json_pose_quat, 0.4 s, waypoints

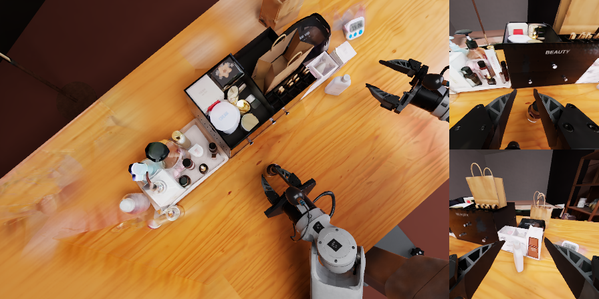R 461 -298 171, 92 27 -28, 28 -96 -1, 82. L 440 102 140, 85 -6 -53, -7 -100 0, 38. Camera 476 222 918, 11 -9 -99, -63 -78 0
{"right": {"position": [0.461, -0.298, 0.171], "rotation": [0.089, -0.793, -0.107, -0.594], "gripper": 0.082}, "left": {"position": [0.440, 0.102, 0.140], "rotation": [0.018, 0.875, -0.030, 0.484], "gripper": 0.038}}

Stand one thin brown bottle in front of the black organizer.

{"left": {"position": [0.551, 0.223, 0.142], "rotation": [-0.044, 0.896, 0.098, 0.431], "gripper": 0.033}}
